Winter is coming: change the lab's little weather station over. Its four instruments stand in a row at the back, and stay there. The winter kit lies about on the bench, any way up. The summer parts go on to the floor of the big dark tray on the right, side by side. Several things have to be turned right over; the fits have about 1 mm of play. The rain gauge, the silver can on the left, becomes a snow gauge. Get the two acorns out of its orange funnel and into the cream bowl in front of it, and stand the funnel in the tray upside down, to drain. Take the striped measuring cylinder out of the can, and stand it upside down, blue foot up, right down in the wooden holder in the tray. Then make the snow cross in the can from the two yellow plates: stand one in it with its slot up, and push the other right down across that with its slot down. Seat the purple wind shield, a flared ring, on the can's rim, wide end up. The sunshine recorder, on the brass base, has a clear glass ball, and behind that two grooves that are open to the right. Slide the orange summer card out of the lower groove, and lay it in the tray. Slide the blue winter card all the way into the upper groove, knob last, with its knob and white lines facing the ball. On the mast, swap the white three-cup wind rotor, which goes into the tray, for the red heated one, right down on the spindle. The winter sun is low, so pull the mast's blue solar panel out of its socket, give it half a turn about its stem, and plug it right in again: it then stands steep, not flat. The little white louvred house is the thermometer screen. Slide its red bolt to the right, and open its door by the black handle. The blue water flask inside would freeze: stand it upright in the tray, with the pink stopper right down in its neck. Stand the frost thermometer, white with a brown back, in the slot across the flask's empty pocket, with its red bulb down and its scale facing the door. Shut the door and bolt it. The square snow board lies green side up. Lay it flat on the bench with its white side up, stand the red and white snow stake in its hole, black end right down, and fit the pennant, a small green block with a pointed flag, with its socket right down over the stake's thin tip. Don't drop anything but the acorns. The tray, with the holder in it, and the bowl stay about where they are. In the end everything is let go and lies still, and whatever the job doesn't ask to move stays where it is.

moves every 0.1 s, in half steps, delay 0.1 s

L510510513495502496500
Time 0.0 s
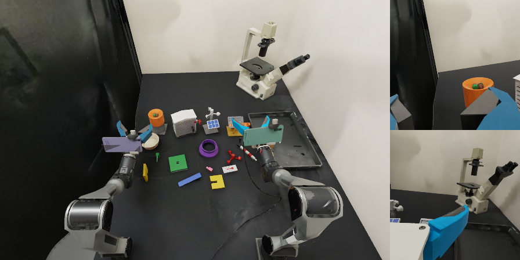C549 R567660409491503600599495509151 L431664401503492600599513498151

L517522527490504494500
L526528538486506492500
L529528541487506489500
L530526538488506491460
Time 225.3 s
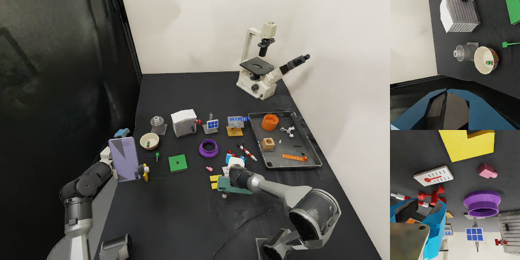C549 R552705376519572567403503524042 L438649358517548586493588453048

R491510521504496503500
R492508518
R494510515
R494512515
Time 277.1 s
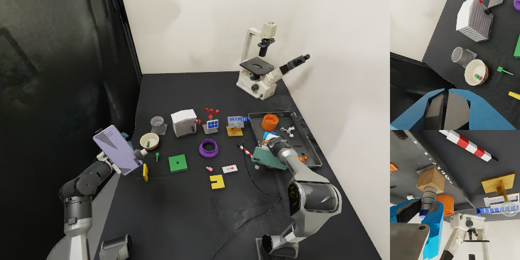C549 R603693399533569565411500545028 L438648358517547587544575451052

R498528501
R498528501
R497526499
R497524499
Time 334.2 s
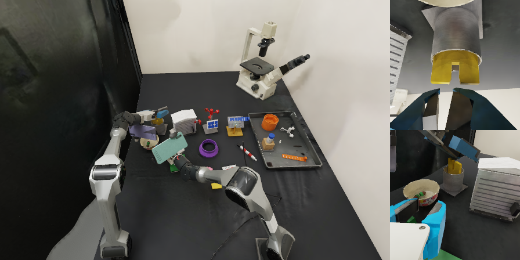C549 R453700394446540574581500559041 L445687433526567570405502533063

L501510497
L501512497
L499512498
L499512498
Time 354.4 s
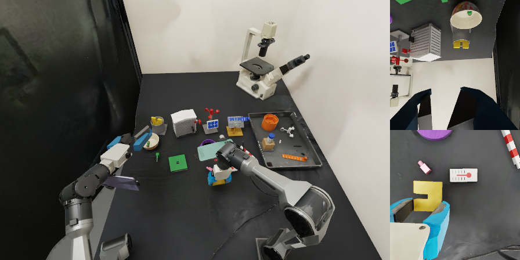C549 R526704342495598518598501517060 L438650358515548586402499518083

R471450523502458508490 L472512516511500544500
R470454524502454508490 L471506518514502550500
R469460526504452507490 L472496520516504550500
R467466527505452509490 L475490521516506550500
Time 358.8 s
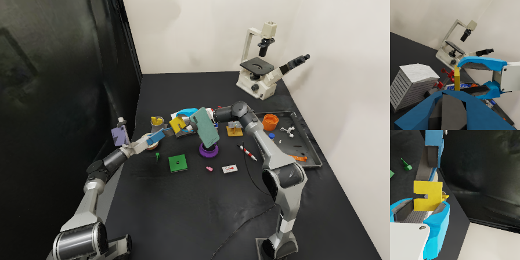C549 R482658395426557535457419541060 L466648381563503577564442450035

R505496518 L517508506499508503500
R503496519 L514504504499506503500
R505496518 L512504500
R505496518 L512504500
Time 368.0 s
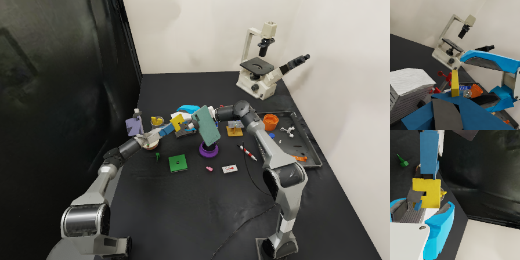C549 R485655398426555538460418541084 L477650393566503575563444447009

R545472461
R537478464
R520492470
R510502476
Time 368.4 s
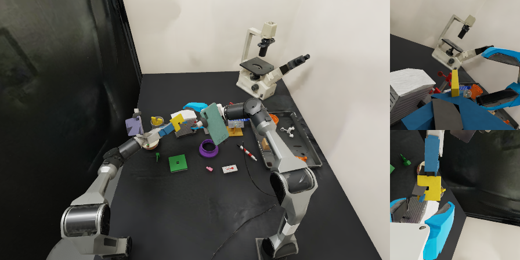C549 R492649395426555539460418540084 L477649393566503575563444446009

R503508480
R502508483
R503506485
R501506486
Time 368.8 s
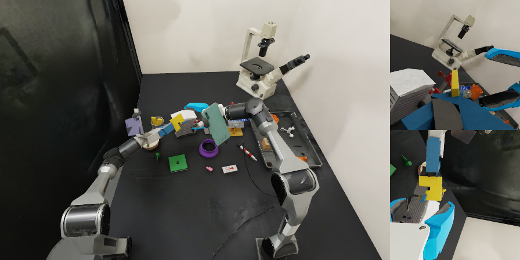C549 R492649394426555539460418541084 L477649393566503575563444446009

R501506486
R501506486
R501504486
R501506486
R501506486
R501506486
R501506486
R501506486
R502504487
R501502490
R500500496
hold
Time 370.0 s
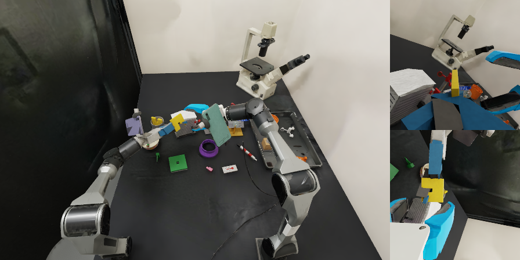C549 R492650392426556537459418541084 L477649393566503575563444446009

hold
L491504512504496503492
L482506526510494506492
L463512545517490511492
L449514560524486514492
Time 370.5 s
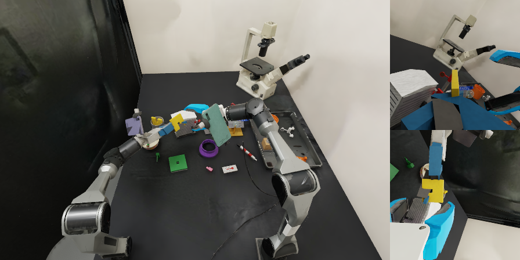C549 R492650392426556537459418541084 L476651395565503576565446446009

L460508547519488510492
R507500496497504499500 L456508549520486512492
R515500494495508498500 L454506553524486514492
R518500495493510499500 L452506554525484516492
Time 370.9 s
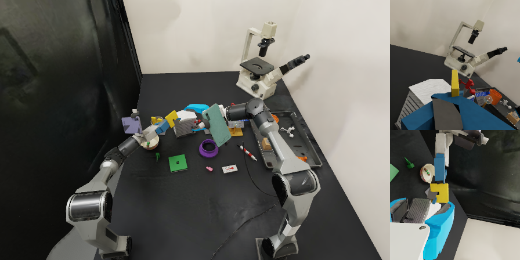C549 R492650392426556537459418541084 L470654402561500579571455446009

R515510498488518500500 L447510557525482516492
R511522503487524501500 L444510561524480519492
R507522508487524501500 L451508552523482517492
R501524511486526503500 L449508553522480520492
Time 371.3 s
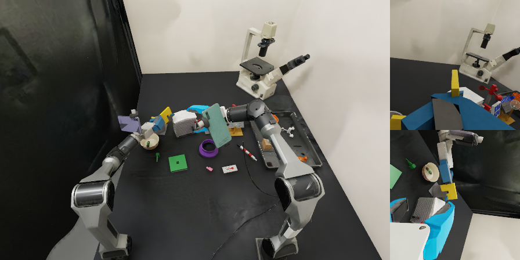C549 R495651390429558540464421550084 L460658413553496585580470449009

R499526514484530504500 L446510555523478521492
R499522514487528505500 L451508548520482519492
R495524516488532507500 L451516548518480520492
R494524517487538510500 L449522549516480521492
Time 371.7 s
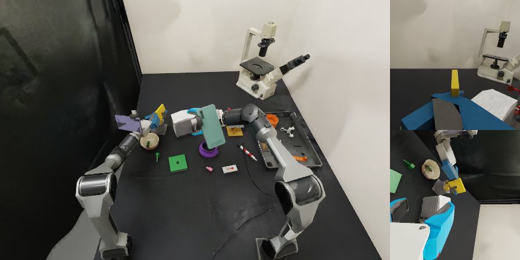C549 R494655391434561544474426562084 L452662422544492589588484455009

R495516516490530508500 L463514536514484517492
R491514517491532512492 L473520526510488515492
R485512518492534514492 L479526521509490511492
R478510519491540521485 L486526512507494508492
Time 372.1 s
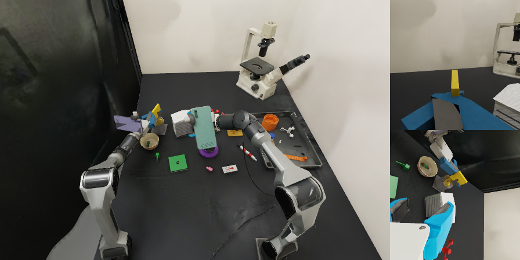C549 R492659392439561551489430571079 L446668428538492592592493462009

R471506518492540527485 L494522506506496506492
R467500518495538532485 L500514500
R465494519498536533485 L500510496
R464492522500534537485 L502506495
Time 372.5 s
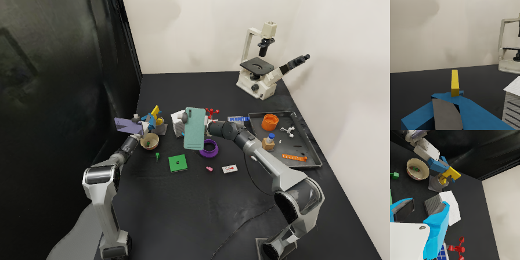C549 R487662394443557559514436575057 L444672430536491593593496464009

R465492524501532538486 L503504494
R466498530502532540491 L502502495
R467504535503530539500 L503500496
R467524539503528542500 L503500496
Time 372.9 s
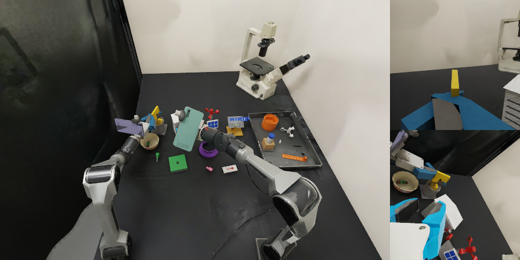C549 R481661397444545569541442571041 L444673430536491593593497464009

R468540541503526542500 L503500496
R462554539500520546500 L503500496
R458562535504514544500 L503500496
R467542523504508532500 L503500496
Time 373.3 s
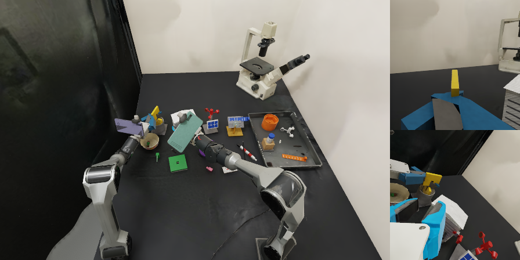C549 R478667402447535577561453564040 L444673429536491593593497464009

R460544511503500530500 L503500496
R455548505502496533500 L503498498
R454544500502494533500 L503498498
R450556489500490532500 L503498498
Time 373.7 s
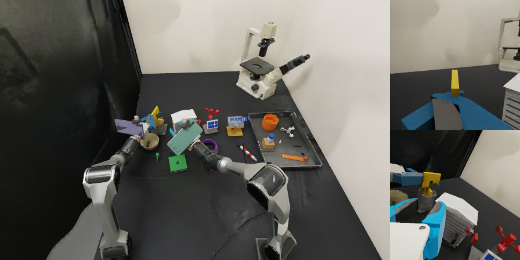C549 R473678406445524580573467560040 L444673429536491593593497464009

R446560482498488533500 L503496498
R450550480497486531500 L504496500
R451548474496484530500 L504496500
R453540473495484528500 L504496500
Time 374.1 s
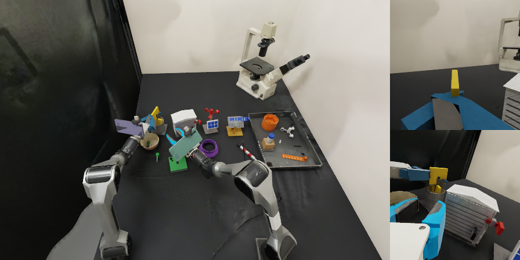C549 R467688405438517577574481564040 L444673429536491593593497464009

R456534474496486525500 L503496501
R468522479496490518500 L502496499
R471514484497490515500 L502496499
R472510486499490514500 L502496499
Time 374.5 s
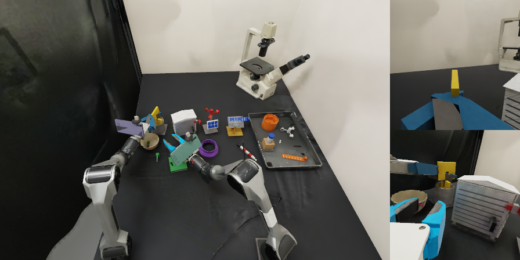C549 R462695402434514573573491568040 L444673429536491593593497464009

R470508487501490513500 L502496499
R472504490501492513500 L502496499
R476500493500492512500 L502496499
R475496496501492511500 L502496499
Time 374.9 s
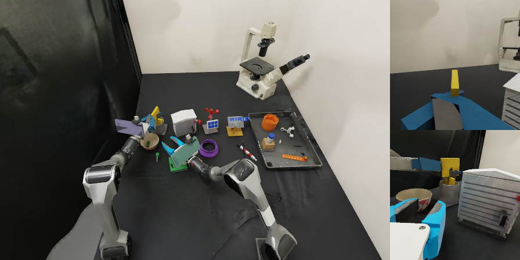C549 R460699400431512571571497570040 L444673429536491593593497464009

R473496497503494510500
R475496500503494510500
R479494500502496508500
R482490496502496508500
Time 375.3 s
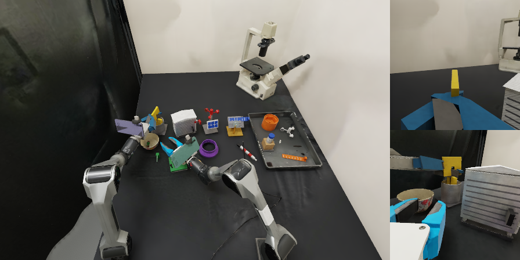C549 R458700401429511570570499571040 L444673429536491593593497464009

R485488494503496505500
R488490495503496505500
R488490495503496505500
R487490493503496505500
R487490493503496505500
R487490493503496505500
R487490493503496505500
R487490493503496505500
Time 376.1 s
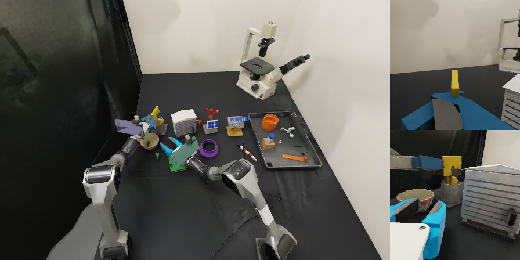C549 R457700401429510570570500571040 L444673429536490593593497464009

R488492495502496503500
R491494496
R495496498
hold
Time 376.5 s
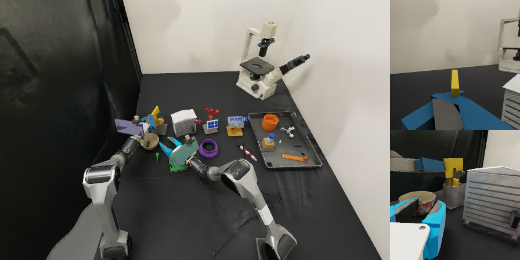C549 R456699400428508569569500572040 L444673429536490593593497464009

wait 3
L500504500499500498492
L500508500498500497492
L500510500
L498512501499500494492
L498512501499500494492
L497516504498500492492
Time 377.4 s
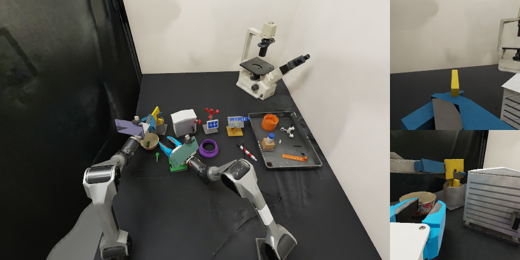C549 R455699400428508569569500572040 L445673429536490593593497464009

L497522504497500495492
L497526504
L497526504
L497526504
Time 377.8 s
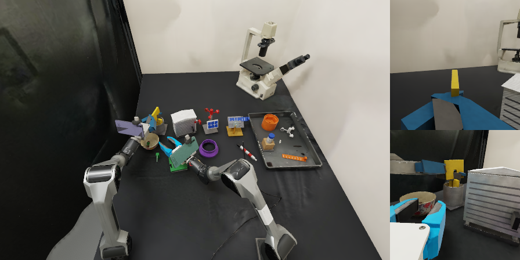C549 R455699400428508569569500572040 L445674429536490593593496463009

L497526502
L498526501
L497524502
L497524504
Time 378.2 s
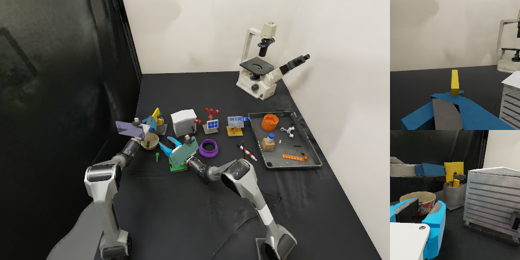C549 R455699400428508569569500572040 L445676429536490593593495463009

L497522504
L497524504
L497520504
L497518502
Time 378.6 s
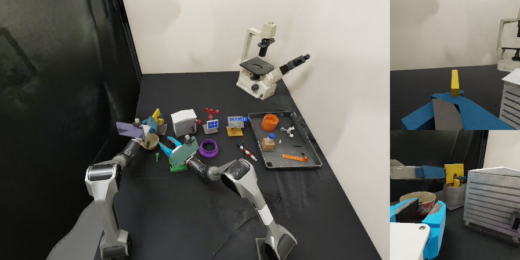C549 R455699400428508569569500572040 L445677429536490593593495463009

L496516500
L495516498
L494516497
L492514498
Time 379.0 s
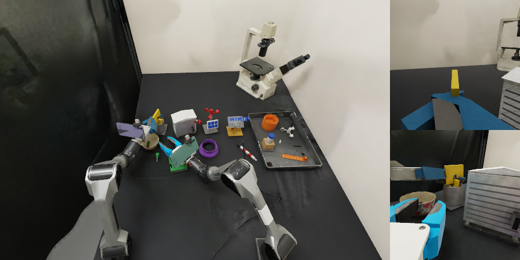C549 R455699400428508569569500572040 L445678428536490593593494463009

L492514498
L491512496
L489512497
L490510499
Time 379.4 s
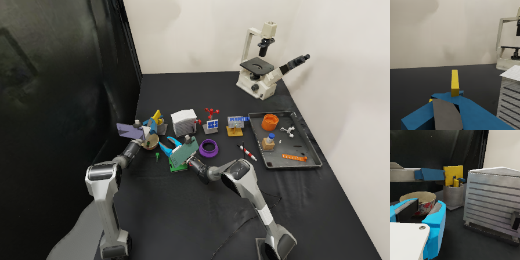C549 R455699400428508569569500573040 L445679428536490593593494463009

L490510503496498500492
L492512507492498502492
L493514508489498501492
L494514510488498502492
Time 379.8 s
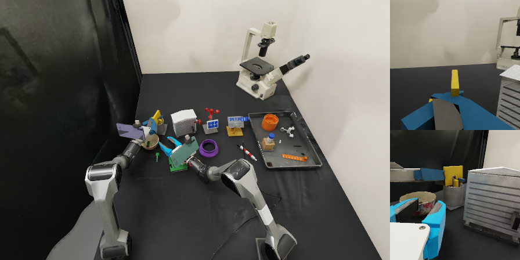C549 R455699400428508569569500573040 L445679428536491593593494463009

L497518511489500504492
L498520508490500503492
L498524508492500502492
L497528506492500502492
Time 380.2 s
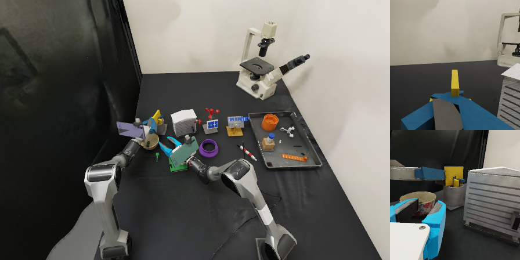C549 R455699400428508569569500573040 L445679428536494593593494464009

L498530508490500503492
L498532508489500501492
L497532506489498501492
L496532505491498500492
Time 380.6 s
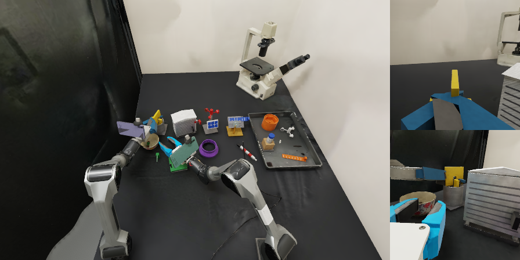C549 R455699400428508569569500573040 L445679429536495593593495463009

L497530504492500502492
L497530504492498502492
L497530504491498500492
L497530504492500502492
L496532505492498502492
L496530505491498500492
L497530504492500502492
L496530505492498502492
L497530504491498500492
L497532504492500502492
L496532505492498502492
L497530504492498502492
L492520507493502499492
L487508510494504497492
L489510509494502497492
L489510509
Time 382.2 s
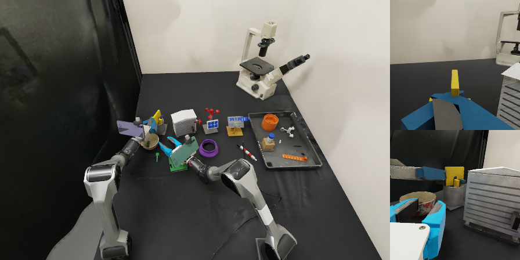C549 R455699400428508569569500573040 L445679429538496592592494462009

L491514509494500494492
L491514509491500489492
L491514509492500490492
L490514508494500494492
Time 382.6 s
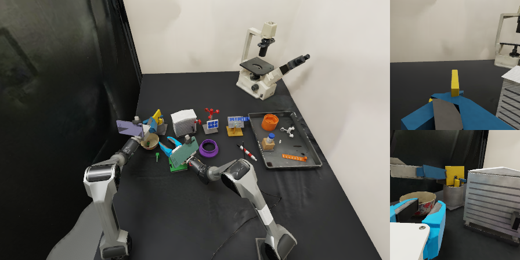C549 R455699400428508569569500573040 L445679429538496592592490462009

L490514506497498504492
L490514506500498509492
L490516506500498509492
L490514506499498507492
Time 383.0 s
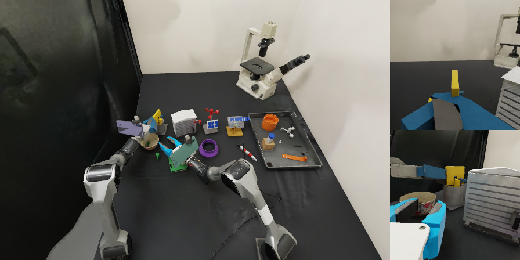C549 R455699400428508569569500573040 L445679430538496592592490461009

L489514504496498497492
L489514504492500490492
L489514504493500492492
L489514504494498494492
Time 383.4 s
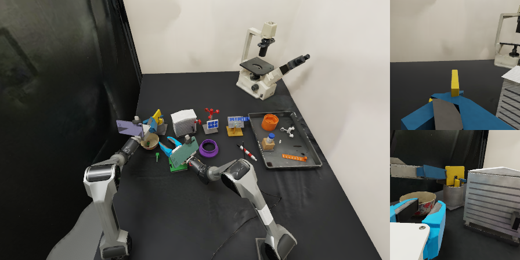C549 R455699400428508569569500573040 L445679430538496592592490461009

L490514503499498503492
L490512503500498509492
L490512503500498509492
L490512503500498504492
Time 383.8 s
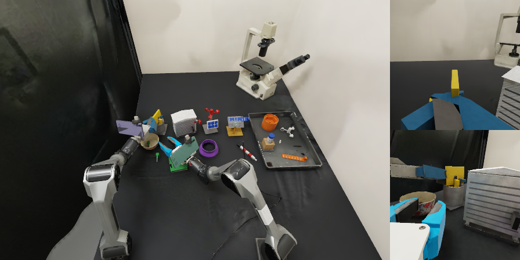C549 R455699400428508569569500573040 L445679429539496592592491461009

L489512501496498497492
L491512500494500490492
L491512500494500490492
L491512500494498494492
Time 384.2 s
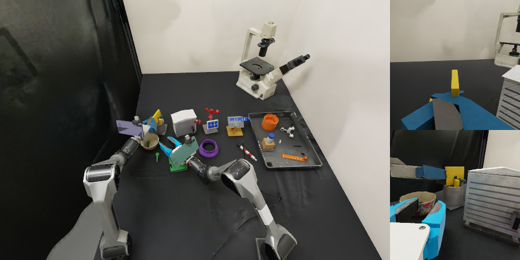C549 R455699400428508569569500573040 L445679429538496592592490461009

L491512500499498503492
L490512499500498509492
L491510500502498508492
L491510500
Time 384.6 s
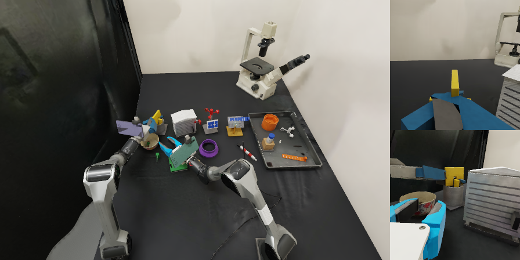C549 R455699400428508569569500573040 L445679429538496592592491461009

L490508499498498497492
L490508499494500490492
L490510499494500490492
L491510500495500491492
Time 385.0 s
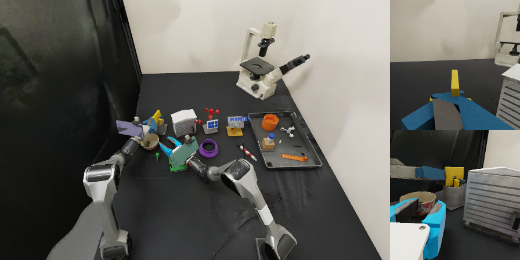C549 R455699400428508569569500573040 L445679429538496592592491461009

L494510501497498499492
L495510503501498506492
L495510503499498507492
L495510503
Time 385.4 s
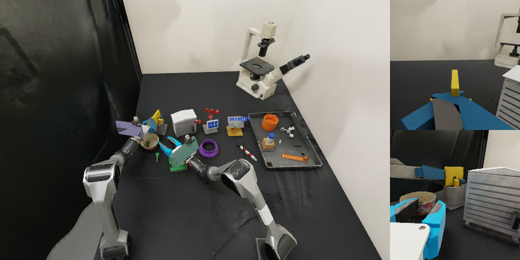C549 R455699400428508569569500573040 L445679429538496592592490462009

L496510505497500499492
L496510505
L496510505
L496510505
L497514504
L497516504
L497518504
L499520503
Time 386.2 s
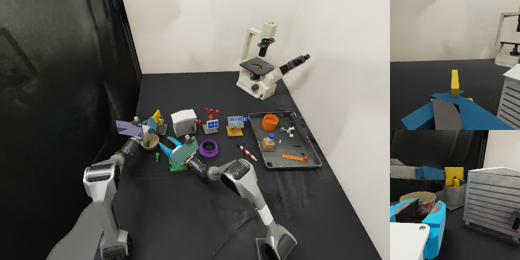C549 R455699400428508569569500573040 L445679429538496592592491461009

L499522503
L498526501
L498524501
L498524501
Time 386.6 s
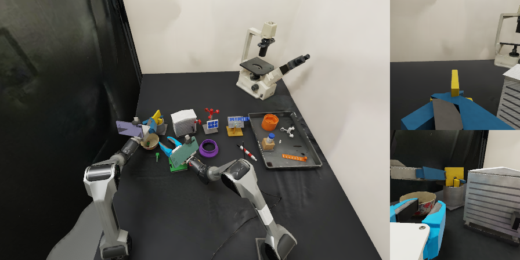C549 R455699400428508569569500573040 L445680429539495592592491461009

L498524501
L498524501
L498524501
L498524501
L498524501
L498524501
L498522501
